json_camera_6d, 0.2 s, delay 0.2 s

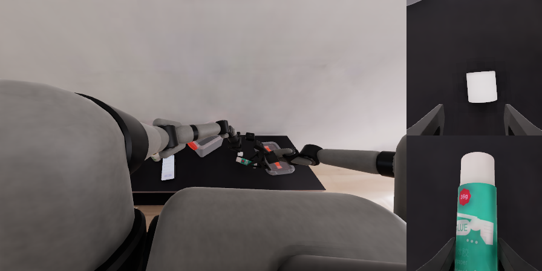R 251 148 610, -71 40 58, 32 -55 77, 29. L 219 77 701, 50 63 60, -24 76 -60, 43. Base. Camera 623, 0 -70 -72
{"right": {"position": [0.251, 0.148, 0.610], "rotation": [-0.630, -0.729, -0.265, 0.315, -0.553, 0.771], "gripper": 0.029}, "left": {"position": [0.219, 0.077, 0.701], "rotation": [0.833, -0.156, -0.530, -0.240, 0.762, -0.602], "gripper": 0.043}, "base": [0.000, 0.000, 0.000]}

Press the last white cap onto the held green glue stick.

{"right": {"position": [0.236, 0.150, 0.576], "rotation": [-0.548, -0.801, -0.243, 0.274, -0.446, 0.852], "gripper": 0.000}, "left": {"position": [0.220, 0.076, 0.701], "rotation": [0.834, -0.152, -0.531, -0.240, 0.766, -0.596], "gripper": 0.044}, "base": [0.000, 0.000, 0.000]}
